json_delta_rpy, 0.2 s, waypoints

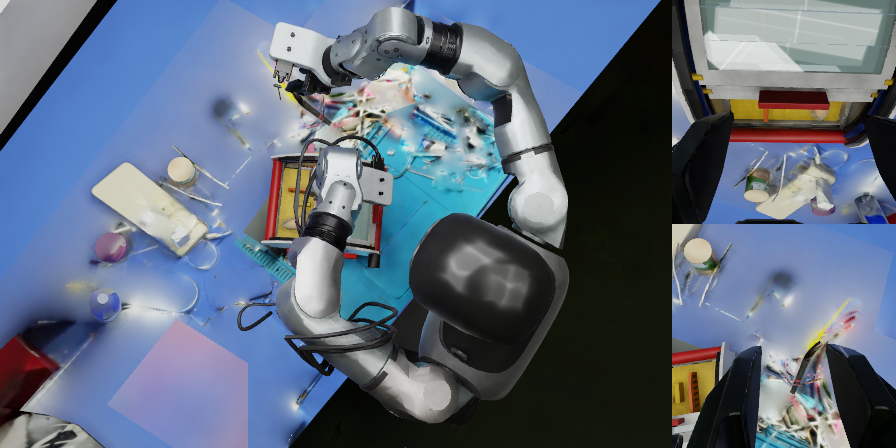R 398 -145 234, 58 20 -79, 32 -95 0, 34. L 275 -34 138, 11 8 -99, -47 88 2, 73. Camera 130 154 1206, 10 -15 -98, -84 -55 0

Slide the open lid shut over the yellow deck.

{"right": {"position": {"x": 0.1, "y": 0.0, "z": 0.1}, "rotation": {"roll": 0.0, "pitch": -0.1, "yaw": 0.0}}, "left": {"position": {"x": 3.6, "y": 0.7, "z": -9.2}, "rotation": {"roll": 0.1, "pitch": -1.2, "yaw": -0.3}, "grip": 0.90}}
